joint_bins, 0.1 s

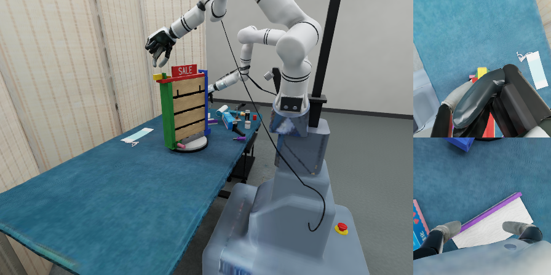R joints 83 -75 -43 -87 -28 57 10, 501 -301 125, 4 23 -97, 99 13 7, 59, tips -4 84 134, -14 134 153, -15 87 76, -34 79 72, -51 80 66. L joints -112 -44 -9 -89 -71 41 132, 528 127 407, 8 25 -96, 93 -37 -2, 28, tips 2 92 123, 21 120 149, 21 87 84, 37 78 73, 54 80 67. Camera 1 906 486, 34 -85 -40, -93 -37 -1

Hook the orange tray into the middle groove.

131 123 123 133 135 126 117 120 128 129 127 128 127 128 128 128 128 128 128 128 128 128 128 128 128 128 128 128 128 128 84 128 128 128 128 129 128 128 128 128 128 128 128 128 128 128
